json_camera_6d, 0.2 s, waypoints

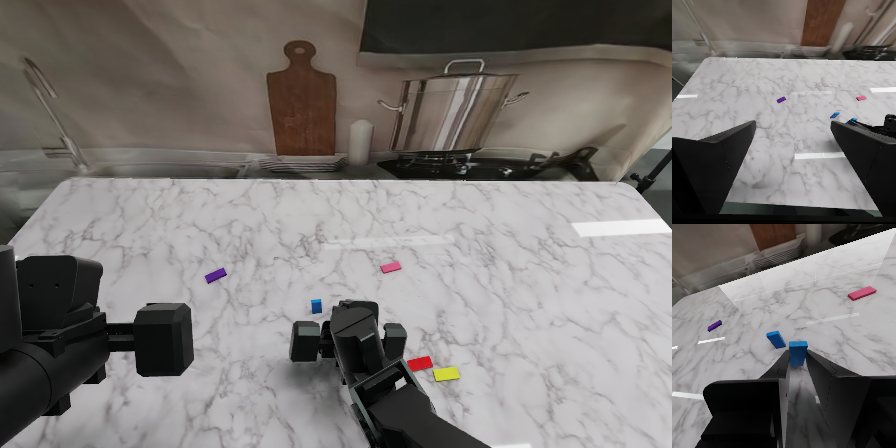R 4 175 611, -24 -22 94, 96 10 27, 16. L -230 101 381, -1 -10 99, 100 -2 1, 85. Camera 621, 0 -68 -73
{"right": {"position": [0.004, 0.175, 0.611], "rotation": [0.157, -0.969, -0.191, 0.958, 0.102, 0.269], "gripper": 0.016}, "left": {"position": [-0.230, 0.101, 0.381], "rotation": [-0.019, -0.994, -0.104, 1.000, -0.020, 0.012], "gripper": 0.085}}

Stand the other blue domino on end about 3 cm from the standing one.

{"right": {"position": [-0.024, 0.179, 0.619], "rotation": [-0.013, -0.941, -0.339, 0.985, -0.070, 0.155], "gripper": 0.013}, "left": {"position": [-0.229, 0.101, 0.381], "rotation": [-0.017, -0.995, -0.103, 1.000, -0.018, 0.011], "gripper": 0.085}}
